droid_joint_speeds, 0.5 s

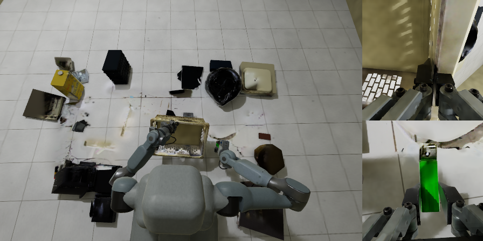R joints -54 13 -27 123 99 -16 47, 311 -309 192, 37 -2 -93, -5 -100 0, 22. L joints 55 -68 -2 -124 -121 -26 -68, 452 2 362, 58 -44 -69, 75 -4 66, 2. Camera 77 -9 1464, 33 0 -94, 4 -100 2

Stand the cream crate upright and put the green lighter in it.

[0.00, 0.00, 0.00, 0.00, 0.00, 0.00, 0.00, 1.00, 0.32, 0.02, 0.04, 0.00, 0.02, -0.04, 0.03, 1.00]
